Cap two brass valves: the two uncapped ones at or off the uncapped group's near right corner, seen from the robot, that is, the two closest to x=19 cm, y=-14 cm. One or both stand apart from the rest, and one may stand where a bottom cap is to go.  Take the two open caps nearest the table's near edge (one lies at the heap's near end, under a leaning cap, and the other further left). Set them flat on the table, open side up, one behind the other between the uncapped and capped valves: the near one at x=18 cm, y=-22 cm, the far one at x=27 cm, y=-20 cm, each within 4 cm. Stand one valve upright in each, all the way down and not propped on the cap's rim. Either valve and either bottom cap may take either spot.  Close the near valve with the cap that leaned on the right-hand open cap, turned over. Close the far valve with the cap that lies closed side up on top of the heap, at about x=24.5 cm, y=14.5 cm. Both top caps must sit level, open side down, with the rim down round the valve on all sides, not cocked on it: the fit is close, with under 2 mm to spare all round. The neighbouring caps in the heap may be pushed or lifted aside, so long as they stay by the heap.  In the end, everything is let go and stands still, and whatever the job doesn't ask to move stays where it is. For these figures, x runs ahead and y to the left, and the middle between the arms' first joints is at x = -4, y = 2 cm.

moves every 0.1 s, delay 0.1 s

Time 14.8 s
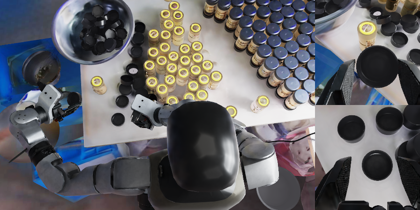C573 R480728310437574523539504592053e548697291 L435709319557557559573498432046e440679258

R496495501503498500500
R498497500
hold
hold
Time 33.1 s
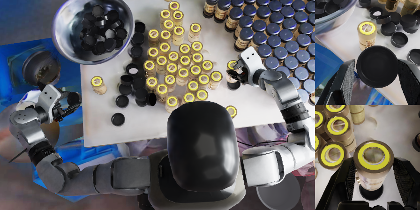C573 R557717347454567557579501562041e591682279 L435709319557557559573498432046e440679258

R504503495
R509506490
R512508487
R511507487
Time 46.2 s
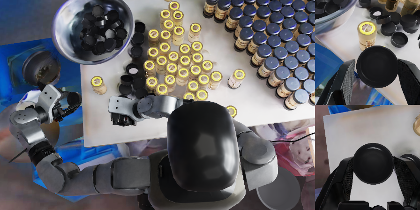C573 R463724308432573505508500600046e536687297 L435709319557557559573498432045e440679258

hold
hold
hold
R512493504501504503490
R523485507501508507490
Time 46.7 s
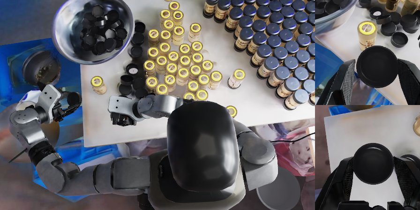C573 R463723308431572505509501600046e537688297 L435709319557557559573498432045e440679258

R531478509502510509490
R531474509503510510490
R532474510503510510490
R522481507502507507490
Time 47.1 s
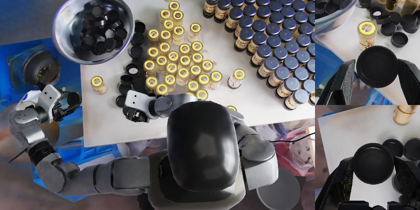C573 R475718312426566516522501598046e547693295 L435709319557557559573498432045e440679258

R523485506502504506490
R529489508501504504490
R538491511501505504490
R525490506501502504490
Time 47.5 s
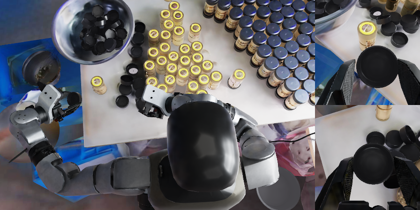C573 R485714315425561523529500596046e557695293 L435709319557557559573498432045e440679258

R526493506501501503490
R529494508500501503490
R537496511
R526495508
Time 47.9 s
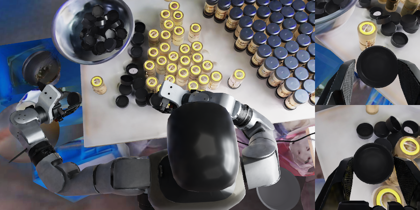C573 R497712318424560525532501595046e568694291 L435709319557557559573498432045e440679258

R526495508501501503490
R530496509501501503490
R539496513501502502490
R527494511502501503490
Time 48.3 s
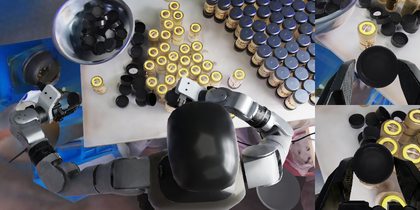C573 R508712321423559525533502594046e578691287 L435709319557557559573498432045e440679258

R528495510501504502490
R533497509500506500490
R542497510500508499490
R530495507501505500490
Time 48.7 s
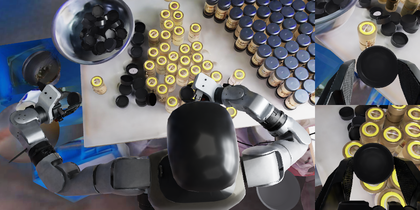C573 R519712323425559529538502593046e586687282 L435709319557557559573498432045e440679258

R530494504500508499490
R534495500498512498490
R538497498497514496490
R539496498497516495490
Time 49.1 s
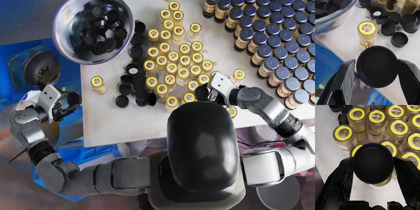C573 R531711323429561535547504588046e592683275 L435709319557557559573498432045e440679258

R541496497497518494490
R535497497497515495490
R535496498497515495490
R539496497497517495490
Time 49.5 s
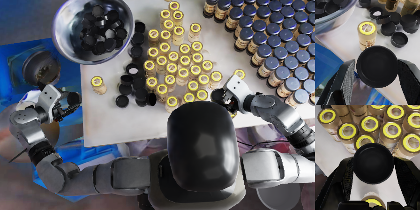C573 R543710321440567544562505578046e596679266 L435709319557557559573498432045e440679258

R535498496497515495490
R535496497497515495490
R539496497497516494490
R536499496496515494490
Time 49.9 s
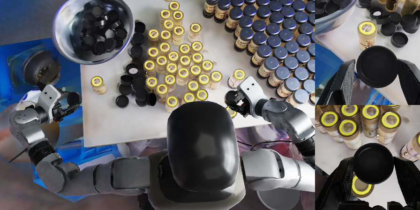C573 R554710319452572550575505566046e597676260 L435709319557557559573498432045e440679258

R537500496497515494490
R540502495496517494490e501488484
R538504495496516495490e501488485
R526515498498510496490
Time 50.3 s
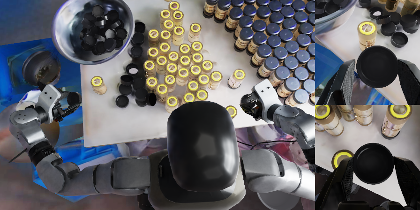C573 R566711316466577553586503551046e597674254 L435709319557557559573498432045e440679258

R515528500500506498490
R513541498499504497490
R510533497498502498490
R508530498
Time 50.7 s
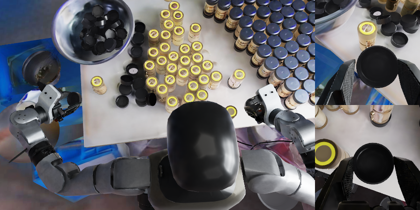C573 R570719316471578555590502544046e596675251 L435709319557557559573498432045e440679258

R505528500
R504528500
R504525498
R505521497
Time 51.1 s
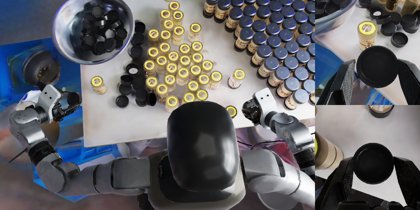C573 R571728316471578555590503544046e595679251 L435709319557557559573498432045e440679258

R505516498
R505513498
R504511498
R504511498
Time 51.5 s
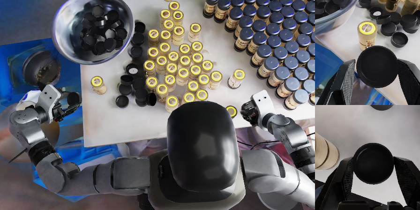C573 R571732317471578555590502544046e594681251 L435709319557557559573498432045e440679258

R504510498
R505510497
R504509497
R504508498
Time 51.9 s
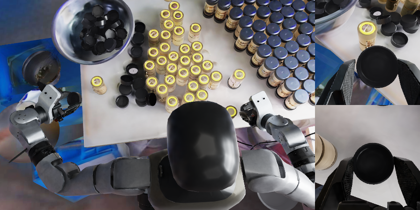C573 R571735317471578555590502544046e593682251 L435709319557557559573498432045e440679258

R504505498
R504504497
R504503497
R504503497
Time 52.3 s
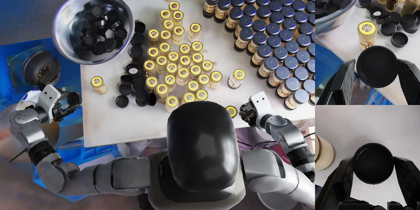C573 R571736317471578555590502544046e593682251 L435709319557557559573498432045e440679258

R504503497
R504502497
R503501498
R502501499
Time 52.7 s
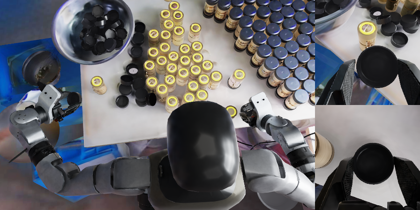C573 R571737316472579554590502544046e593682251 L435709319557557559573498432045e440679258

hold
hold
hold
hold
R500500500500500500514
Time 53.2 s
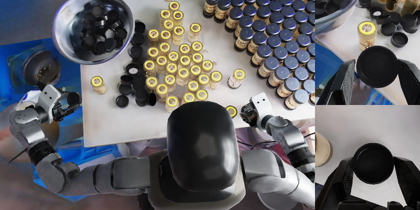C573 R572737316472579554590502544046e593682251 L435709319557557559573498432045e440679258

R500500500500500500512
R500500500500500500508
hold
hold
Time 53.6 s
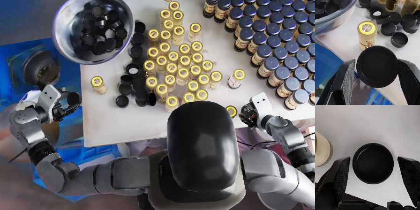C573 R572737316472579554590502544057e593682251 L435709319557557559573498432045e440679258

hold
R501487497
R502473495
R500453492502499501500
R498442492504499502500
R489448492509495506500
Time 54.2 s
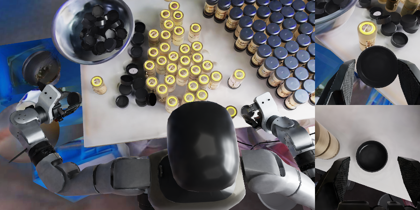C573 R573727313472580554590501544057e595677248 L435709319557557559573498432045e440679258

R481459493514491510500
R476476494518489512500
R478487496519489509500
R483494498513491506500
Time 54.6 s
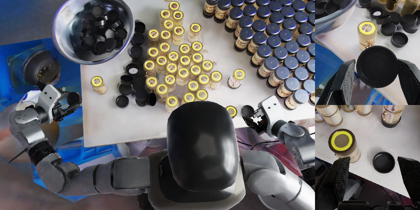C573 R567715310459567562585504552057e593672239 L435709319557557559573498432045e440679258

R485499496509492505500
R487501496508494505500
R487502495507495505500
R489502495506495505500e495502495
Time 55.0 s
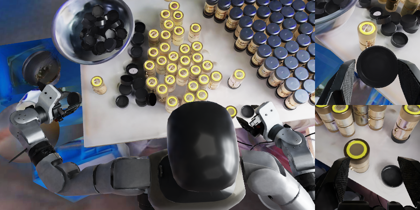C573 R562714309450556566580501560057e589675235 L435709319557557559573498432045e440679258

R491501496504496504500
R493501496503497504500
R493501496503498503500
R493502496504498503500
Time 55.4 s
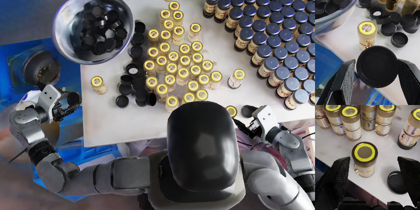C573 R560715308445550566577501564057e588676234 L435709319557557559573498432045e440679258

R492501496504497503500
R493501496503498503500
R495500498501499503500
R497501499
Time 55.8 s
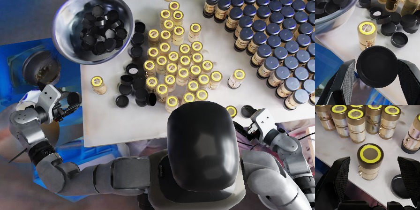C573 R558715307442546567575499566057e587677233 L435709319557557559573498432045e440679258

R498501499
R499501499
R499500499
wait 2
R498505501
R498511503
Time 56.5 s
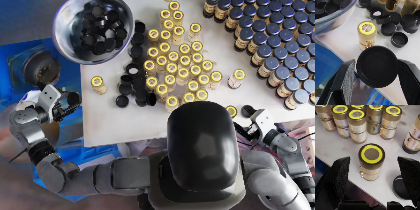C573 R557715307441546567575500566057e586678233 L435709319557557559573498432045e440679258

R498515504
R498517504
R494518507
R490519511
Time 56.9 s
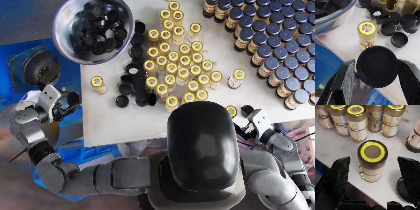C573 R556720309440545567575501566057e586681235 L435709319557557559573498432045e440679258

R491515510
R494511506
R498506502499500499466
R499503501500500499466
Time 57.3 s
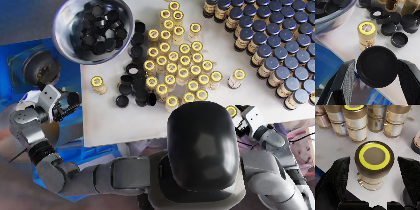C573 R553724311440545566575502566050e585686238 L435709319557557559573498432045e440679258

R500501501500500499479
R500501501500500499483
R500501500500500499483
R500501500500500499483
R503490500499501499490
